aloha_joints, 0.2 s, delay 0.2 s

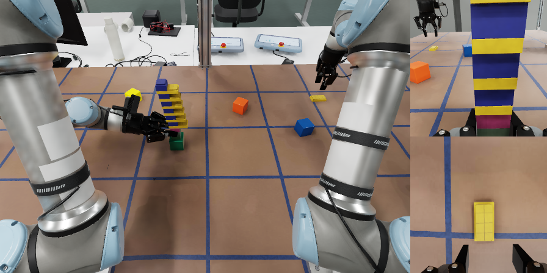R joints 70 -52 75 -114 -90 69, 728 -491 81, -1 0 -100, -100 -3 1, 50. L joints -73 -115 -126 -74 22 139, 459 110 80, 1 -96 -26, -100 -1 -1, 32. Camera -138 6 668, 69 0 -72, -1 -100 -1
[-1.280, -2.015, -2.208, -1.290, 0.384, 2.419, 0.36, 1.228, -0.903, 1.307, -1.994, -1.568, 1.201, 0.56]

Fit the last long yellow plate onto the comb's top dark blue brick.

[-1.280, -2.015, -2.208, -1.290, 0.384, 2.419, 0.00, 1.215, -0.866, 1.304, -2.029, -1.567, 1.187, 0.57]
